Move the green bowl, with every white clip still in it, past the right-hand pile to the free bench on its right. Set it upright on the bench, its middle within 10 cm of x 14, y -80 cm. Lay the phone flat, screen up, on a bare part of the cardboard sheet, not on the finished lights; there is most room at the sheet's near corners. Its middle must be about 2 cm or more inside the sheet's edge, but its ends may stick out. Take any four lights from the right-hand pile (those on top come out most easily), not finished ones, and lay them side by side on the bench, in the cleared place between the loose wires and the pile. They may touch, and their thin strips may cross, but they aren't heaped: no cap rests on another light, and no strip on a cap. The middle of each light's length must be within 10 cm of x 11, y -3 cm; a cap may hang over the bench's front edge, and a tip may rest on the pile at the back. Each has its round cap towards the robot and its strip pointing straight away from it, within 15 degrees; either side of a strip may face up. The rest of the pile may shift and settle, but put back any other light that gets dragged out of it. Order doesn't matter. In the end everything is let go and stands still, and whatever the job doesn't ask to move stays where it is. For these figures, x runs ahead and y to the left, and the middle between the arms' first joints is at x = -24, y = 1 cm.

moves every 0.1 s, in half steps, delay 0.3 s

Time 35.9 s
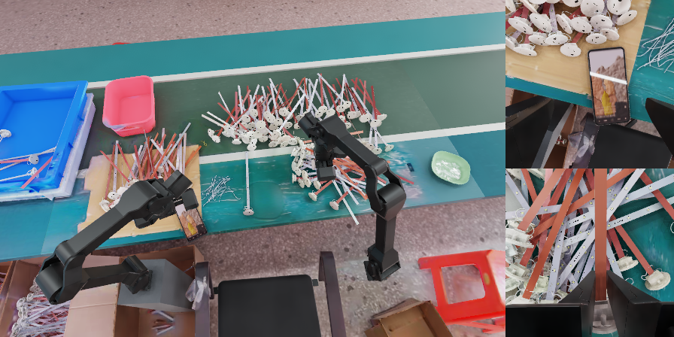C560 R563719380521597511504510401008 L430709330491596527592498539085

hold
R482494493503486497493
R466494486507470493493
R438492472511446489493
R422490465515430487493
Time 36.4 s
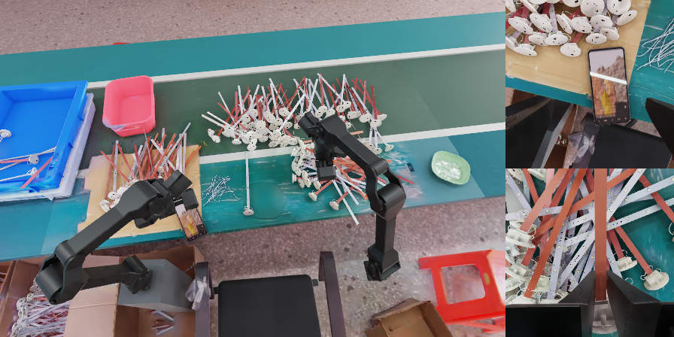C560 R562718380521597511505511401008 L430709330491596527592498539085

R404490458514418489493
R395492455513414490493
R389498450511410491493
R387502447508410494493
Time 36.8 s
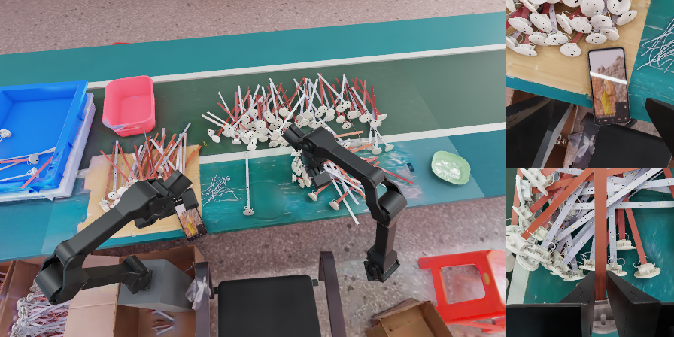C560 R549717374520594527544516412008 L430709330491596527592498539085

R386520441500414494493
R388534437494420494493
R394560434489428492493
R398576436484432490493
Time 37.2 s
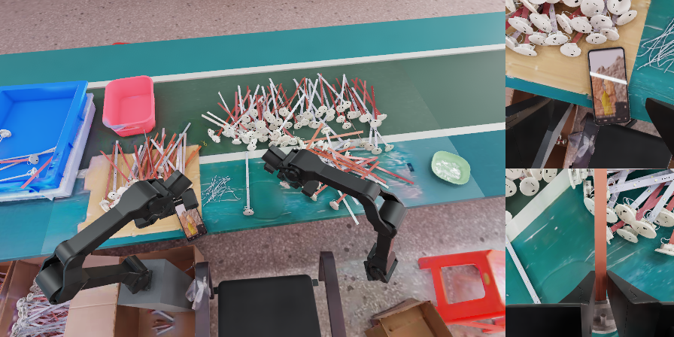C560 R527717364503592540588517455008 L430709330491596527592498539085

R429586458477458494493
R457586480472482497493
R484566496477498500493
R491544497487498501493
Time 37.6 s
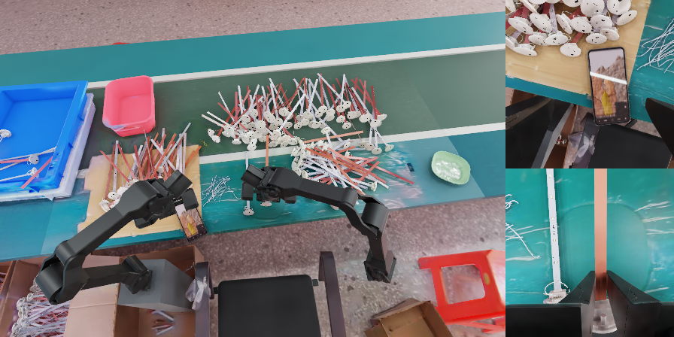C560 R507730351490595529599510501008 L430709330491596527592498539085

R496528501
R499526501
R500514500
R499506499
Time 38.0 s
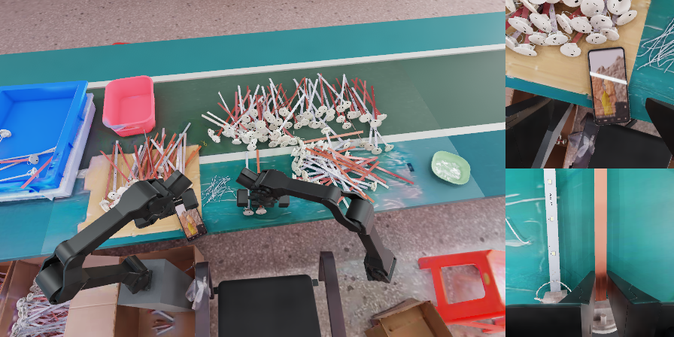C560 R504742349489598516599510503008 L430709330491596527592498539085

hold
hold
hold
hold
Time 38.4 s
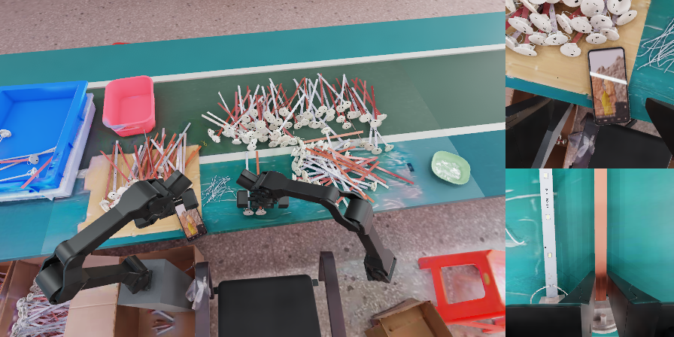C560 R503744349489598516599511503008 L430709330491596527592498539085

hold
hold
hold
R500502500499500499514
R500502500499500499514
R500502500500500500514
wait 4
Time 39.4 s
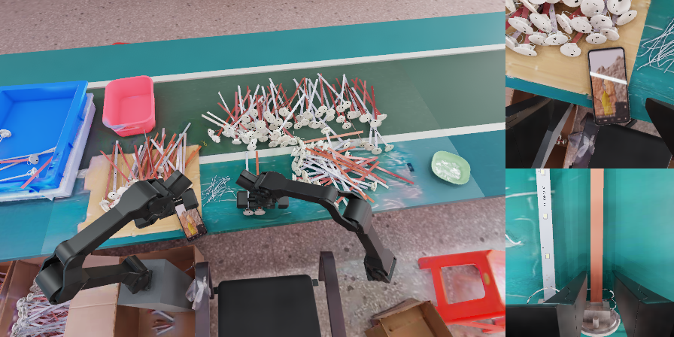C560 R503745349489598515599510503022 L430709330491596527592498539085

hold
R504474499
R508450494
R533420510499520501500
R558410524497540503500
R587418552496566507500
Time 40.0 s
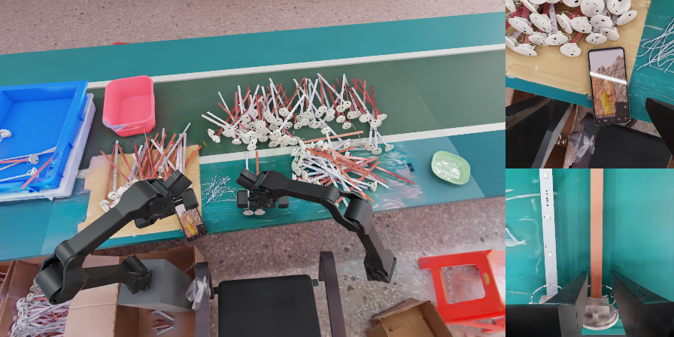C560 R504741349489598515599510503022 L430709330491596527592498539085

R601432566496580510500
R612448577493588510500
R614456576493586510500
R614470576493588510500
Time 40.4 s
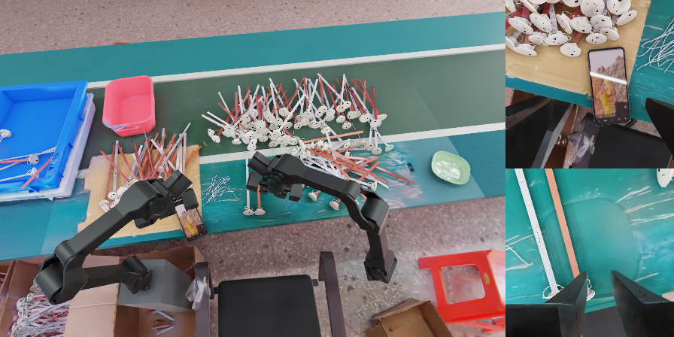C560 R516725356491598517595513471022 L430709330491596527592498539085

R612480577494590511500
R612492577494590511500
R614496578494590511500
R615500577494590511500
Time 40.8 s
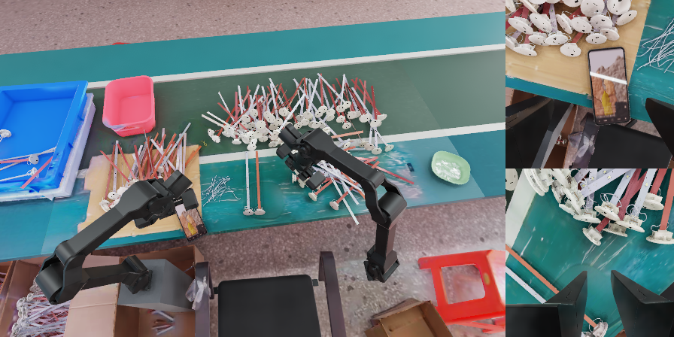C560 R539717372496599517560516421022 L430709330491596527592498539085

R615500577494590511500
R605500570494582511500
R592498563494574511500
R564500546496552507500
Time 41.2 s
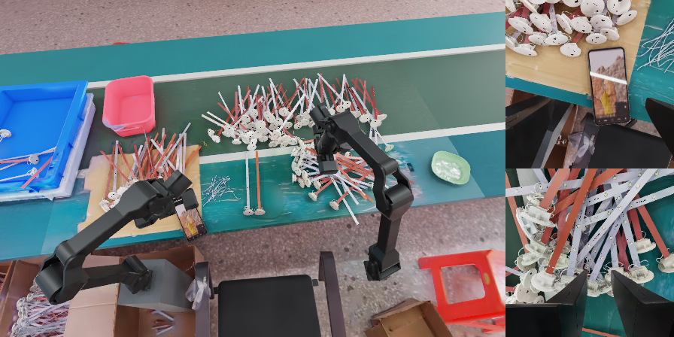C560 R562716388499599515500515401022 L430709330491596527592498539085

R544500532497536503500
R518502513499516501500
R507502504
hold
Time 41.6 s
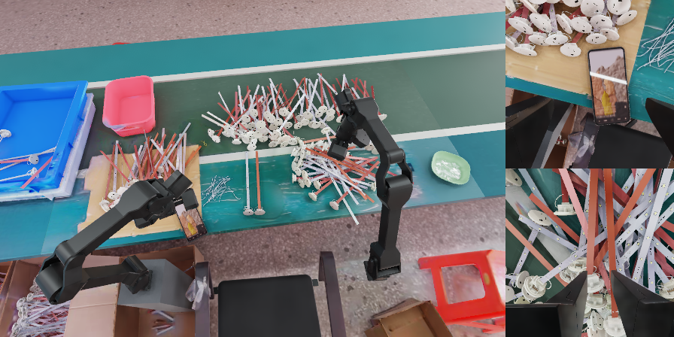C560 R579716399500599512455511411022 L430709330491596527592498539085

hold
hold
hold
R499520501
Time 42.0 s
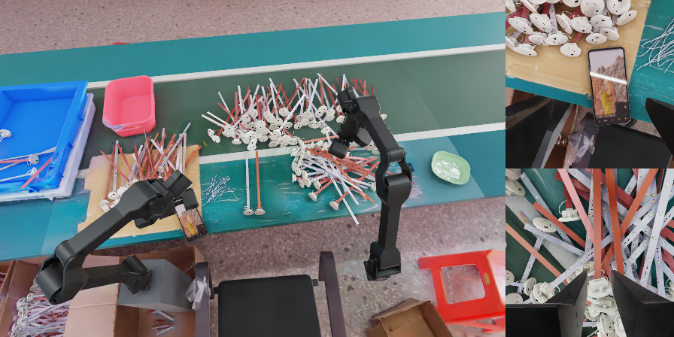C560 R580716400500599512451510413022 L430709330491596527592498539085

R494540503
R496550504
R497548503
R499542504
R499536504
R500530503
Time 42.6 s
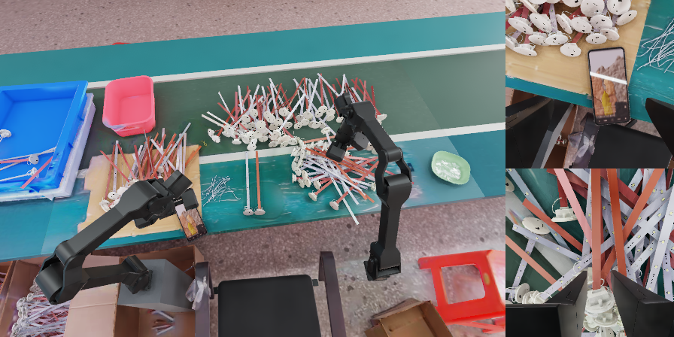C560 R579723401500599512452510413022 L430709330491596527592498539085

R500530503
R500518503
R501506501
hold
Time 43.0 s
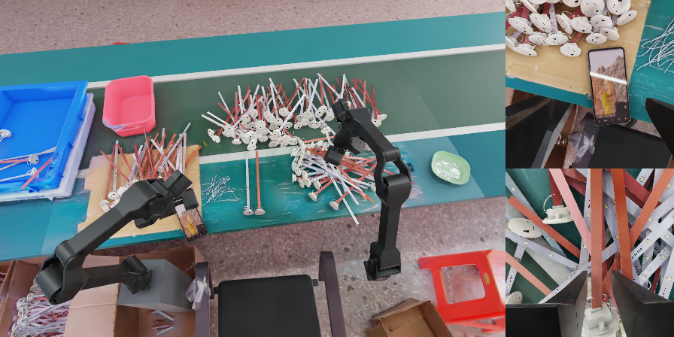C560 R579730401500599512452510413022 L430709330491596527592498539085

hold
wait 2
R500500500500500500479
R500500500500498500479
R500500500500500500492
